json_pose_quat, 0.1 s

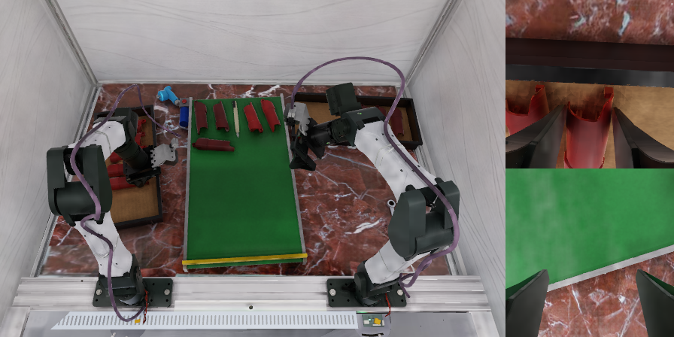R 330 -119 174, 17 73 -66, 97 -24 -1, 73. L 332 331 25, 3 -21 -98, -97 -22 2, 37. Camera -182 6 952, 51 -1 -86, 0 -100 1
{"right": {"position": [0.330, -0.119, 0.174], "rotation": [0.259, -0.718, -0.559, -0.323], "gripper": 0.073}, "left": {"position": [0.332, 0.331, 0.025], "rotation": [0.075, 0.778, -0.619, 0.078], "gripper": 0.037}}

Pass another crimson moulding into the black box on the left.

{"right": {"rotation": [0.260, -0.718, -0.559, -0.323]}, "left": {"position": [0.332, 0.332, 0.025], "gripper": 0.019}}
